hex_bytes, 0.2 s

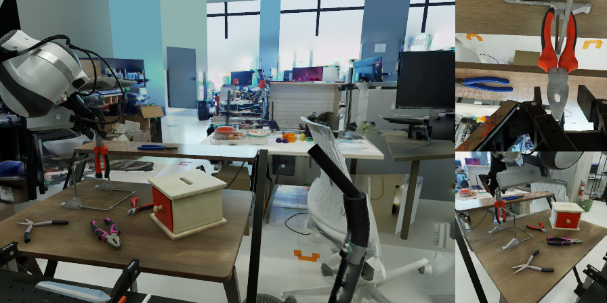R -404 181 921, 26 75 61, -96 13 25, 44. Camera 373, 0 25 97, 100 0 0

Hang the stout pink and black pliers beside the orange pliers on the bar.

7FB8057E580080080080F
